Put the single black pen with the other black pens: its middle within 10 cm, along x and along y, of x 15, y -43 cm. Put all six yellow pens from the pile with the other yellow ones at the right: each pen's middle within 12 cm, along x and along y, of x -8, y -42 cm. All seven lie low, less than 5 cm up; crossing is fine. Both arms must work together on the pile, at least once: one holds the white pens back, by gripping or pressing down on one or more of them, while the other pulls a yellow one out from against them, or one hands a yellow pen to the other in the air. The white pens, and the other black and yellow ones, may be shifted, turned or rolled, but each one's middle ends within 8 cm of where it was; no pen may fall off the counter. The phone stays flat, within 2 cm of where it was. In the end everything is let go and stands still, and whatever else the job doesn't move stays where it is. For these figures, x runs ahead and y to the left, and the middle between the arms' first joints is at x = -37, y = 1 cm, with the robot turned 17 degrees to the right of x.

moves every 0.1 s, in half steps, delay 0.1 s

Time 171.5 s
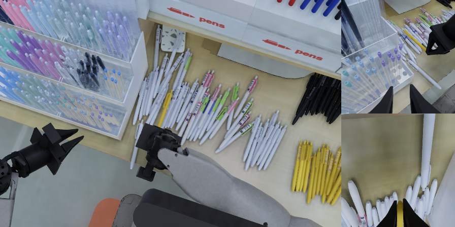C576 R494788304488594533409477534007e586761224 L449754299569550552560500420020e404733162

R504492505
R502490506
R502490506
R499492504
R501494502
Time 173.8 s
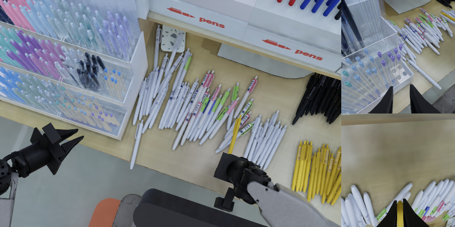C576 R544786284488594533407477530008e632737194 L449754299569550552560500420020e404733162

R568502469497494492500
R560504478497496492500
R577504470495496491500
R559504476496496493500
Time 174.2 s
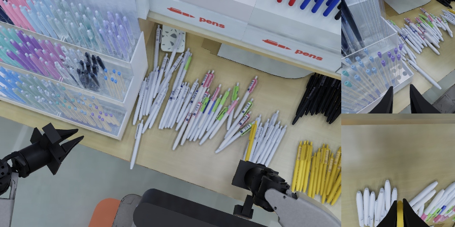C576 R556786280491594532406482528007e640728187 L449754299569550552560500420020e404733162

R568502471497494492500
R558504477498496494500
R577504470495496491500
R562502477497496492500
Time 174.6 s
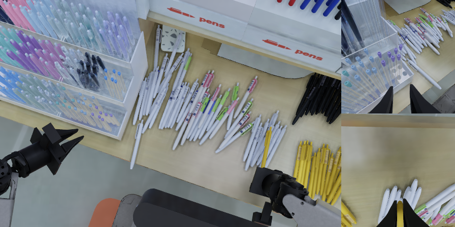C576 R568786275493595529404486526007e646718181 L449754299569550552560500420020e404733162

R573502473497494492500
R558504477497496492500
R582512468494496489500
R606520463496494487500
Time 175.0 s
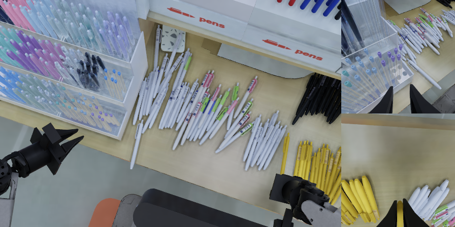C576 R579786271496596529403489523007e650708176 L449754299569550552560500420020e404733162

R599542463495496491500
R598560465495500491500
R548548480
R510532486
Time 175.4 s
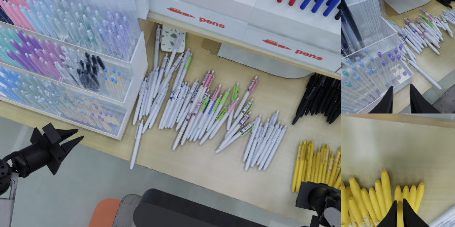C576 R598794266502596528402496521007e654697171 L449754299569550552560500420020e404733162

R494512496498500501514
R493506498501500502507
R497506499
R501506496
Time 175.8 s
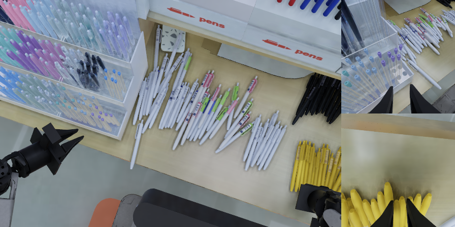C576 R596795266500596527402494521016e653698170 L449754299569550552560500420020e404733162

R499504496
R501506496
R501504497
R497464499
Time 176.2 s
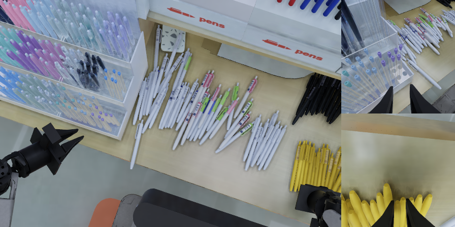C576 R596796266500596527402494521015e654697170 L449754299569550552560500420020e404733162

R494424502e508466491
R472408509500498500509
R457418516501498497509
R455460504499498503506
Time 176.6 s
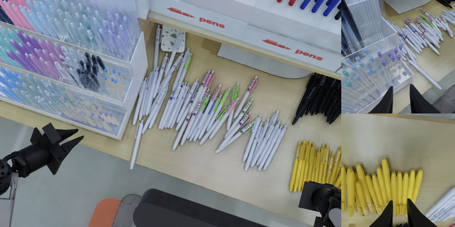C576 R595781267503596526403497523022e654694170 L449754299569550552560500420020e404733162

R472482509
R497496503
R504498501
hold
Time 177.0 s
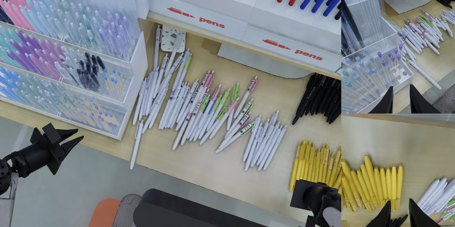C576 R589779268499596527402493521023e654696171 L449754299569550552560500420020e404733162

hold
hold
hold
hold
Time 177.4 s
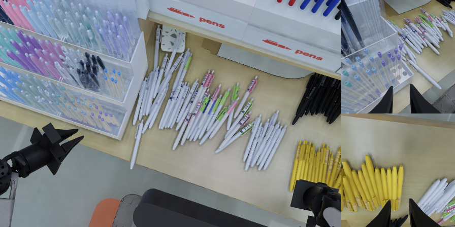C576 R589779267499596527402493521023e654696171 L449754299569550552560500420020e404733162

hold
hold
hold
hold
